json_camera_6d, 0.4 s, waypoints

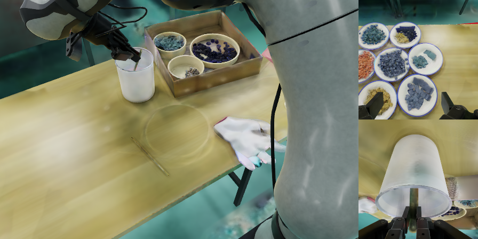R -130 -187 881, 64 37 67, -23 -75 63, 14. L -517 86 313, -25 25 94, 85 -40 34, 88. Camera 702, 1 -65 -76
{"right": {"position": [-0.130, -0.187, 0.881], "rotation": [-0.732, 0.557, 0.393, -0.232, -0.745, 0.625], "gripper": 0.014}, "left": {"position": [-0.517, 0.086, 0.313], "rotation": [-0.461, -0.881, 0.107, 0.851, -0.404, 0.335], "gripper": 0.088}}

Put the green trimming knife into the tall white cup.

{"right": {"position": [-0.129, -0.182, 0.891], "rotation": [-0.722, 0.554, 0.413, -0.219, -0.750, 0.623], "gripper": 0.000}, "left": {"position": [-0.517, 0.086, 0.313], "rotation": [-0.461, -0.881, 0.107, 0.851, -0.404, 0.335], "gripper": 0.088}}
